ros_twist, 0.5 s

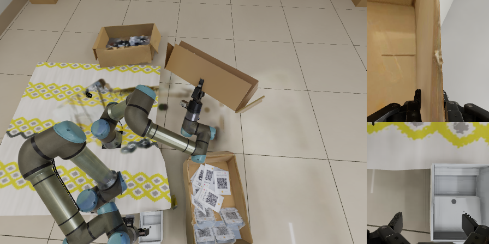R 255 -372 129, 0 0 -100, 100 2 0, 88. L 641 328 503, 29 64 72, -47 -56 68, 30. Camera 513 -247 1218, 2 43 -90, 100 -5 0

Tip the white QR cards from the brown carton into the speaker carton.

right_twist: {linear: {x: 0.000, y: 0.000, z: 0.000}, angular: {x: 0.00, y: 0.00, z: 0.00}}
right_gripper: {position: 0.088}
left_twist: {linear: {x: -0.087, y: 0.345, z: -0.159}, angular: {x: 0.08, y: 0.00, z: 0.11}}
left_gripper: {position: 0.000}
